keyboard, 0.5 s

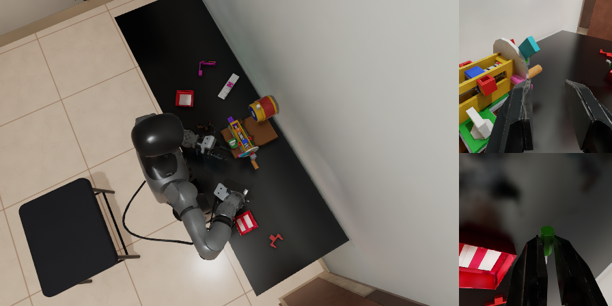R 41 1175 154, 20 95 25, 47 -31 83, 10. L -8 1131 318, 93 13 -35, -35 0 -94, 29. Camera 1257, 0 96 28, 100 0 0

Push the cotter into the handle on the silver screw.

R> a1 r6 w28 i7 q12 l2 x10 L> x1
